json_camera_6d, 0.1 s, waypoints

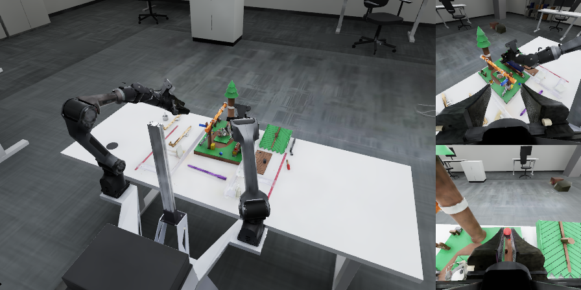R 144 -127 1463, 33 -20 92, 93 22 -28, 12. L -147 -163 1249, 77 19 60, 42 57 -71, 58. Camera 926, -1 -78 -62
{"right": {"position": [0.144, -0.127, 1.463], "rotation": [0.151, -0.954, -0.258, 0.933, 0.224, -0.282], "gripper": 0.012}, "left": {"position": [-0.147, -0.163, 1.249], "rotation": [0.475, -0.802, -0.362, 0.417, 0.568, -0.710], "gripper": 0.058}}

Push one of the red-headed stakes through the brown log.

{"right": {"position": [0.147, -0.129, 1.462], "rotation": [0.153, -0.951, -0.270, 0.930, 0.231, -0.286], "gripper": 0.000}, "left": {"position": [-0.147, -0.163, 1.249], "rotation": [0.475, -0.803, -0.361, 0.415, 0.566, -0.713], "gripper": 0.059}}
